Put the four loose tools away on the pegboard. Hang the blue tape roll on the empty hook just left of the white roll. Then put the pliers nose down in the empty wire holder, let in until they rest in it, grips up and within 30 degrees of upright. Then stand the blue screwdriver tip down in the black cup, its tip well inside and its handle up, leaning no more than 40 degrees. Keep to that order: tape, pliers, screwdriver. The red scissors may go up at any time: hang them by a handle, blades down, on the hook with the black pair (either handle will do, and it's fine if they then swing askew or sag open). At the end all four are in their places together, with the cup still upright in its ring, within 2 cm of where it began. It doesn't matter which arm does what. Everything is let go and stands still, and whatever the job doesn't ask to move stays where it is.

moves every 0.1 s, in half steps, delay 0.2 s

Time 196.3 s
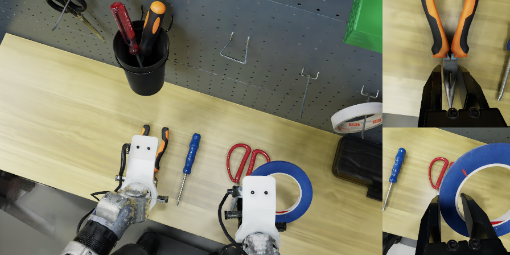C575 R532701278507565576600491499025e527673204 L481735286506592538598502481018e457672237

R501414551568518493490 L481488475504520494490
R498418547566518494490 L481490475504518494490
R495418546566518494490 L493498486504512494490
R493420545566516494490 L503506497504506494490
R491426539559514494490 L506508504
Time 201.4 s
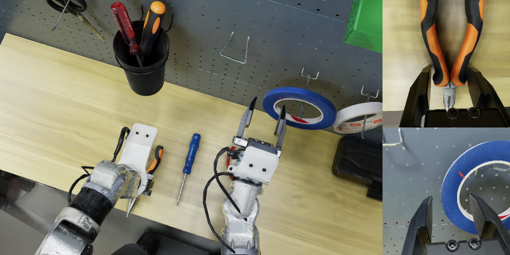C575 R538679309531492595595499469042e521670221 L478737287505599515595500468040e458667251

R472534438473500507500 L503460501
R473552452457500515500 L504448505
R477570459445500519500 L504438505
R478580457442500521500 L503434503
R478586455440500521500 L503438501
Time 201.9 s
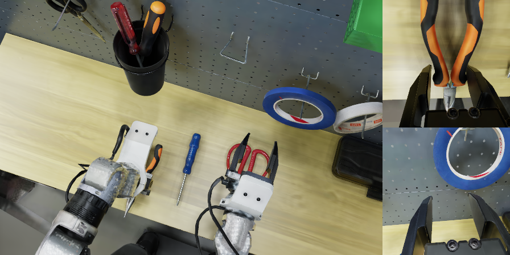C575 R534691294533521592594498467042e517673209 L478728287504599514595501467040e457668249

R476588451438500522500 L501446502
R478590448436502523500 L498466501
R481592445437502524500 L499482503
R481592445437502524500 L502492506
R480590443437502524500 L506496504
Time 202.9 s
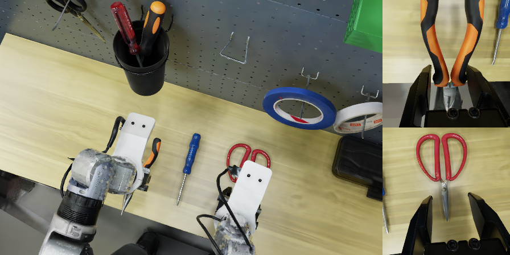C575 R529722276520586547593498464042e514672214 L478719288505599516595500469040e457669248

R490504497 L496502499
R492504496 L494502500
R492504496 L496500501
R492502496
R493502498
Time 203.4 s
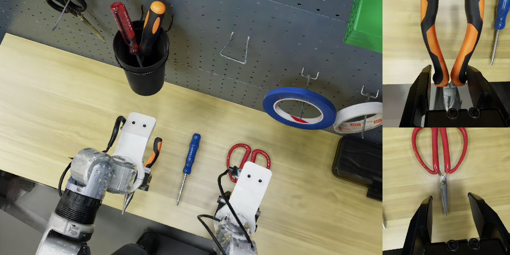C575 R528723275519587545593498464042e514672215 L479720288505599515595500468040e457669249

R496502499
hold
hold
hold
hold
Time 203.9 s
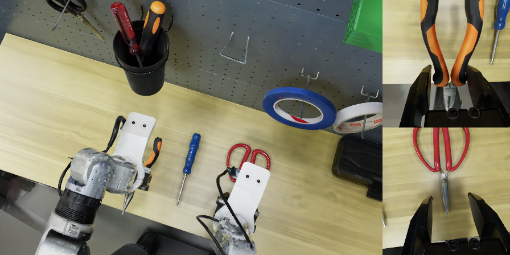C575 R528723275518588544593498465042e514672215 L479720288505599515595500468040e457669248

R499508503500500500491 L512472511515500495490
R498518505500500500491 L527444522530500489490
R497528510500500500495 L547404537549500483490
R501534515 L557382548560498479490
R503536516 L560370551566498477490
R507536513 L560368551569500478490
R510530511 L563366548568500476490e491498505
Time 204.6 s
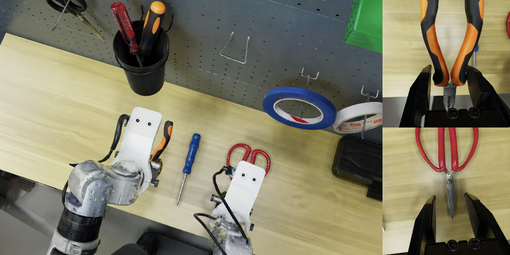C575 R526729276517588544594499465034e515672218 L487702295515587547595500469040e459670244

R512526511 L565366545568500476490e491496516
R513524512 L568366542565502475490
R511522513 L572362542567502474490
R510518509 L563360546570498475490
R508512506 L560362545570498475490
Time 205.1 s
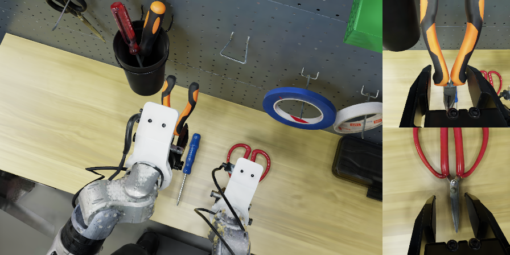C575 R527735279517588545594499466034e517670222 L501674306527551581595501467040e459669246

R510508503 L560366543568498476490
R510506505 L556364544568498476490
R509504507 L552374552562498478490
R509502507 L551384561558496479490
R508502504 L536428561538496487490
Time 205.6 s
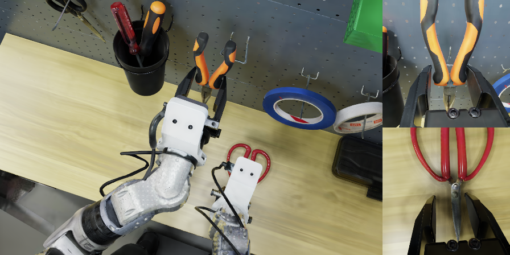C575 R527737280517588545594499466034e518669225 L515646316533502594594501467040e463664254

R508502499 L523466560518498491490
R508502497 L509486537507498495490
R508502497 L498484520505496496490
R508502497 L499480503505498496490
R506502498 L500478500505500496490
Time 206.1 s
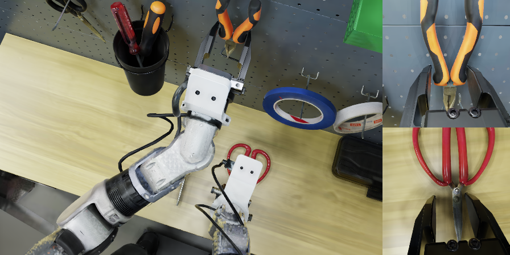C575 R527737281518587546594499466034e518669226 L521640326531488594595502469040e468658260

R503502497 L500478500505500496490
L500478500505500496490
L498480501505498496490
L500486500
L500492500
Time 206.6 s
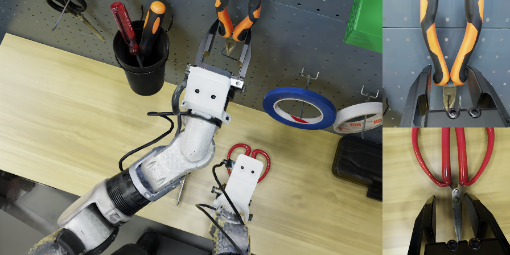C575 R527737281517587545594499465034e518669226 L521639327531487594595501469040e469658260

L500496500
hold
hold
R499502498500500500466 L508506506499500503490
R499500498500500500466 L515510512497498503490
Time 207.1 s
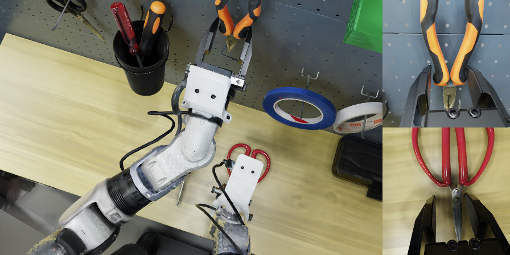C575 R527737281517587545594499465034e518669226 L521638327531485594595501469040e470657261

R496500499500500500481 L516532516495496504490
R492502501501500502489 L514552514493496505490
R494502500499500503489 L508566510495498504490
R494502500499498503489 L504568505
R494502500 L502560499
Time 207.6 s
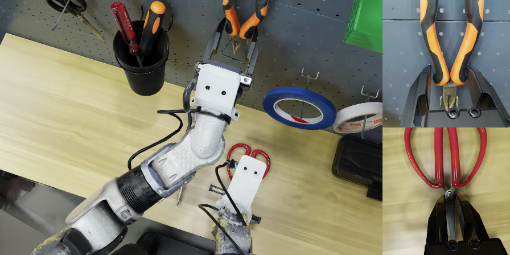C575 R529737281519587545593498464012e519669226 L524645329529489595596501471040e472656260

R494500500 L501558497
R495502498 L501544496
R496500499 L502536495
R496500499 L502524495
R496500499 L503516497
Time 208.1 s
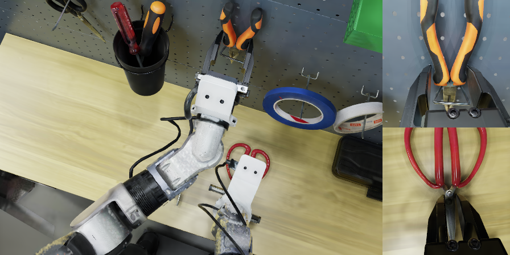C575 R529737281519587545593498464012e519669226 L523654329528488595596501472040e474657259

L503508497
L503506497
L505504496
L505504496
L503504497
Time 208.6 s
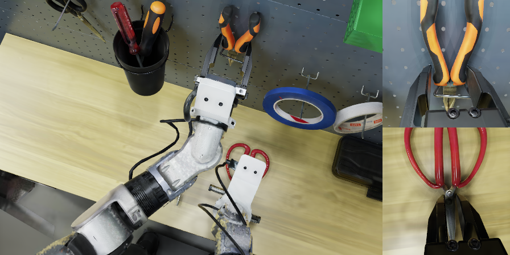C575 R528737281518587545594499465012e519669226 L523656329528489595596501471040e474657258

L503504497
hold
hold
hold
hold
hold
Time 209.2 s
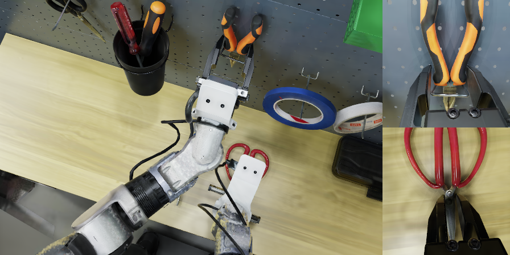C575 R528737281518587545594499465012e519669225 L524656329529489595596502471040e474657258

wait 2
R500494500 L500500500500500500522
R500486500 L500500500501500502522
R500478494501490497490 L500500500501500502518
R503474490503480497490
R506474494507470495490 L493506486
R509478497508466493490 L489506468
R511480496510464492490 L480516443496500499500
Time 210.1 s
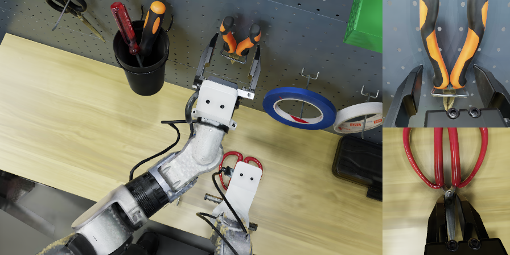C575 R525737275510590542596502473012e519671220 L524656328530489595596502470061e472659256

R507480495511464494490 L473524429490500501500
R505482496511464494490 L467560429469502502500
R507482495511464494490 L465588436452506502500
R504484494509462495490 L463614443439508502500
R504484492509462495490 L461622444436508504500
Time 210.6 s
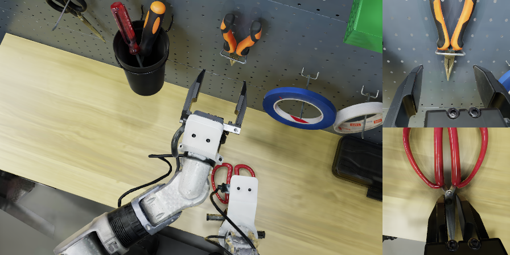C575 R525736269498589545600503498012e524673212 L517667314530505595595498470061e464667248

R506484492509464495490 L461624444434508504500
R506486492511464494490 L459626442431506503500
R504484494511462496490 L458628441431506503500
R504484492511462496490 L457632439431508503500
R504494499511470496490 L455632437431508503500
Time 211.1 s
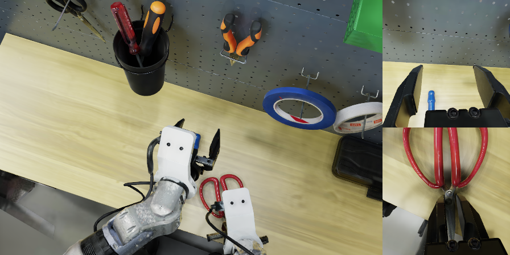C575 R523736262485589542597504526012e529672207 L508694301534550580594486469061e456672239

R504502505511478496490 L454636436429506504500
R508506512509488497490 L457624439436504504500
R515502514509496495490 L461608444442504503500
R517496517509498495490 L472566463465502502500
R518496515506500494490 L484534478482500502500
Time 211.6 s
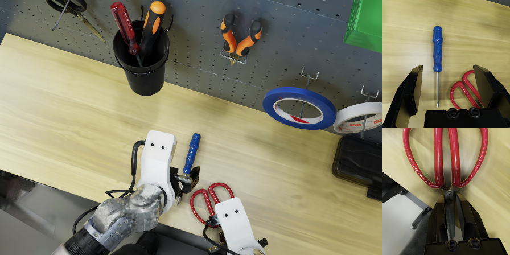C575 R522737260478588542592504540012e532672205 L501719289536580547593474473061e453672237

R517496513504500494490 L492514488492498501500
R517496511504500494490 L492512490494498500500
R516496509504500494490 L493510492
R516496509504500494490 L493508492
R516496509504500494490 L495508491
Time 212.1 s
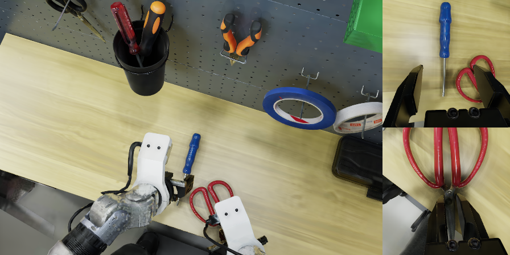C575 R522737261477588543591504540012e533672205 L499722288536583542593473474061e452672238

R516496509504500494490 L495506493
R513496508502502495490 L497504497
R511496507
R506496506
R501496504
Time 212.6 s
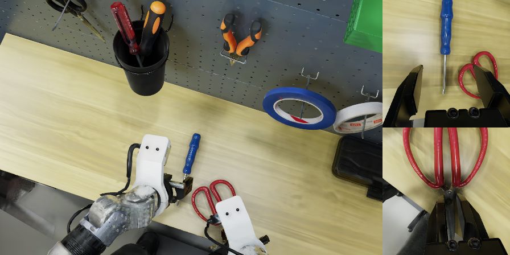C575 R524737261480588543592502540012e533672206 L499723287536584541593472476061e452672238

R499496504
R498496505
hold
hold
hold
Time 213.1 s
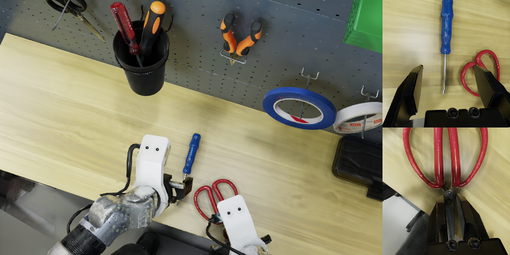C575 R524737262480588544592501540012e533672206 L499723287536584541593472476061e452672238

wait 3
R498500501500500500514 L503508503500502500471
R498500501500498500514 L506516506500504500471
R503486490500500500510 L510526511501504502483
R507472478 L512530515501506502500
R510436475508498504500 L511532513501506502500
R509410478514498510500 L514530510
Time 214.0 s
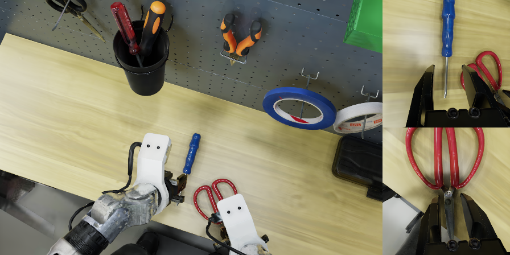C575 R524734261480587545592500540024e534671203 L499727289536584540593472475032e454671240

R501374502534496520500 L513526508
R489354523549494530500 L513522508
R488342532558492533500 L513518508
R489338536563492533500 L513518508
R490338533563492533500 L511512507
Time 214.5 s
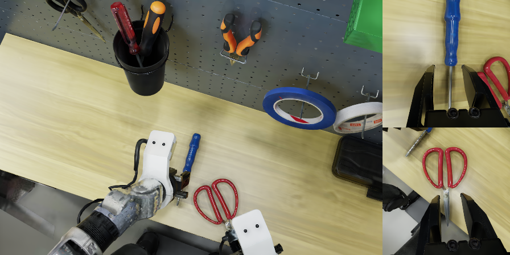C575 R525709262468570564590502543024e538667191 L501733291537584539592472474032e458670245

R494338532563492533500 L508510504
R495338527560492532500 L508506504
R494340525560492532500 L510504505
R495362521552494528500 L510502505
R497380516545494526500 L510502503
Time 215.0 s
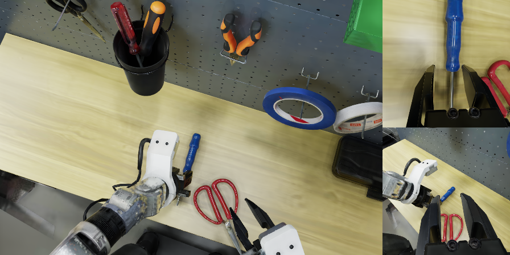C575 R523671270451520585587501550024e538666188 L502736292537585539592472474032e461668247

R498430507525496517500 L507500502
R500470500512498509500 L504500499
R501494497 L503500497
L504500499
R503502497
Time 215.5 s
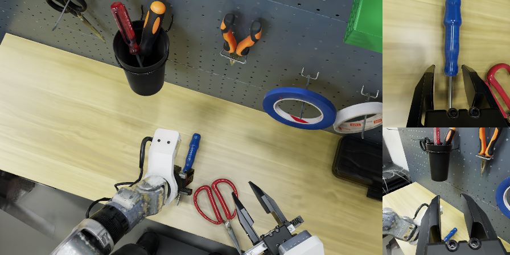C575 R522659273448502585585500552024e537668190 L503736292537584540592472474032e463668248

R503502497
R501502497
hold
hold
hold
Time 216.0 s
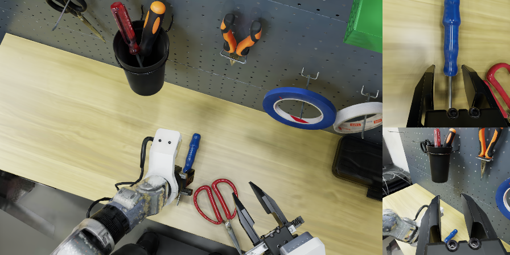C575 R522659272448501585585501552024e537668190 L503736292537584539592472473032e463668248

hold
L502502499500500500469
L502504499500500500469
L503502503502500499484
L501502502502500499484
L498502501500500500484
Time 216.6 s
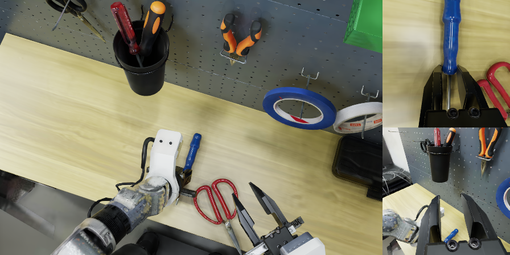C575 R522659272448501585585501552024e537668190 L504736292537584539592472473017e463668248

hold
L496468499
L496436499
L504398505
L512378511505500496490
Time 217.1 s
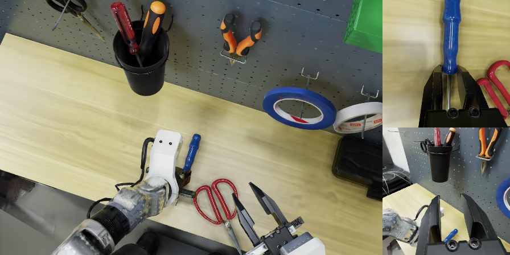C575 R522659272448501585585501552024e537668190 L502734291535586538593474473017e461668247

L509414507
L504456505
L501488502
L499494503
L499494504
